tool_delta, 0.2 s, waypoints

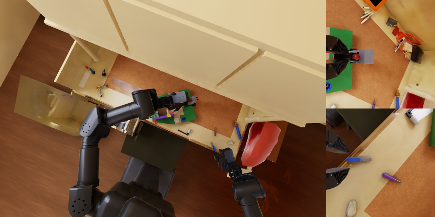R 363 1076 -166, -13 93 35, 94 0 35, 28. L 133 939 154, 65 74 16, 22 3 -98, 10. Camera 1126, 0 99 12, 100 0 0

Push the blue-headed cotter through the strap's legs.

R498498508501499500501 L500500500500500500490
